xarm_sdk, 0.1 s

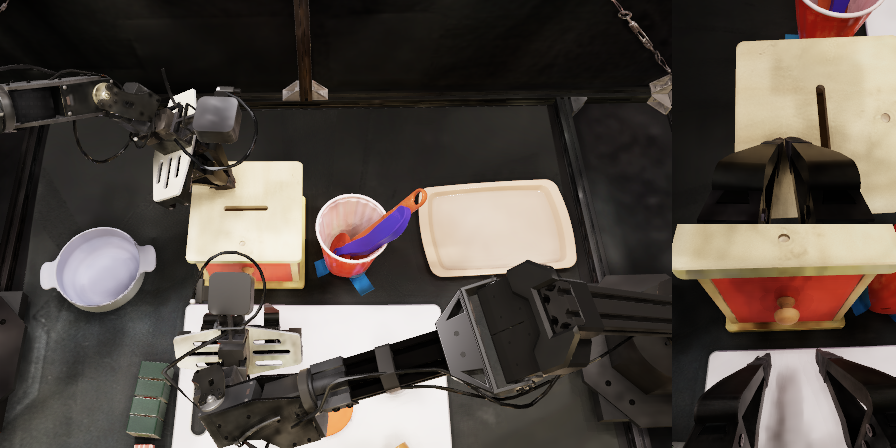R 53 68 49, 76 -2 -65, 0 -100 4, 40. L 211 95 121, -2 -58 -82, -100 5 0, 0. Camera -219 -29 866, 44 -2 -90, -2 -100 2
right.set_servo_cartesian([53.4, 67.8, 49.0, 176.7, -49.1, 2.7])
right.set_gripper_position(591)
left.set_servo_cartesian([210.8, 94.5, 120.9, -179.7, -35.3, -93.1])
left.set_gripper_position(0)

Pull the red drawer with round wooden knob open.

right.set_servo_cartesian([56.3, 71.7, 59.7, 178.7, -49.8, 0.6])
right.set_gripper_position(574)
left.set_servo_cartesian([210.2, 96.7, 115.0, -180.4, -34.5, -92.7])
